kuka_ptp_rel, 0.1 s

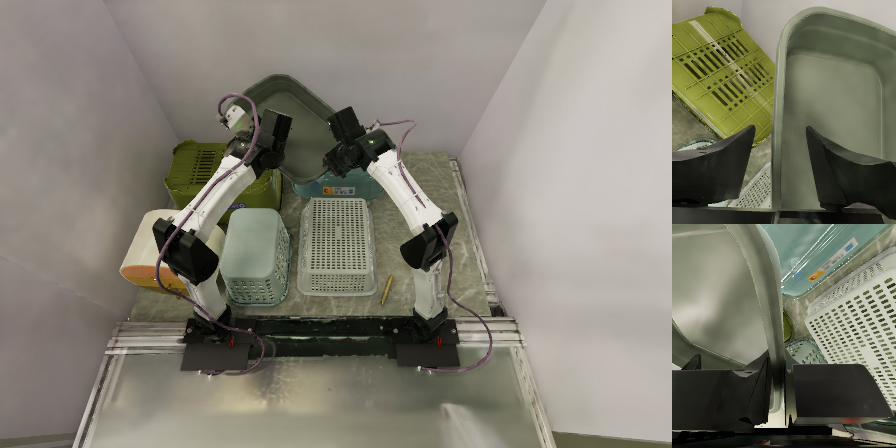R joints 36 116 132 -67 13 77, 411 -13 284, 63 18 -75, -51 -63 -58, 8. L joints -29 102 108 -48 -55 -61, 448 201 319, 77 51 -39, 64 -66 39, 65. Camera -200 -4 949, 52 -3 -85, -1 -100 3

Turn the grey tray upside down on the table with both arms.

R: PTP_REL {A1 0.02, A2 0.11, A3 0.27, A4 -0.17, A5 0.01, A6 0.02}
R: GRIP(0.0)
L: PTP_REL {A1 -0.04, A2 0.05, A3 0.14, A4 -0.05, A5 -0.04, A6 -0.03}
L: GRIP(63.8)
